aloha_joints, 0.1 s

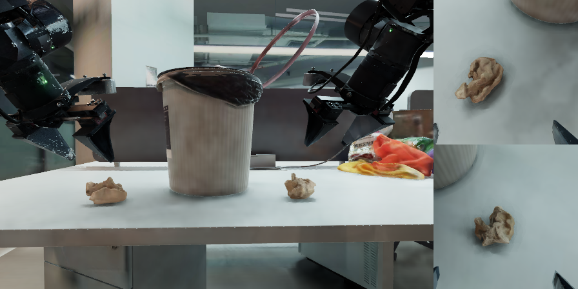R joints 11 83 52 -15 -7 -9, 387 -200 119, 62 26 -74, 39 -92 1, 87. L joints -14 76 41 -12 4 6, 337 213 97, 61 -23 -76, -35 -94 0, 86. Camera -33 -7 122, 100 2 -2, 2 -100 0
[-0.245, 1.324, 0.710, -0.218, 0.071, 0.109, 0.98, 0.192, 1.444, 0.905, -0.260, -0.124, -0.150, 0.99]

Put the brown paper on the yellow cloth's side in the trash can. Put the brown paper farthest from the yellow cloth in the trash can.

[-0.245, 1.324, 0.710, -0.218, 0.071, 0.109, 1.00, 0.179, 1.456, 0.865, -0.225, -0.158, -0.160, 1.00]
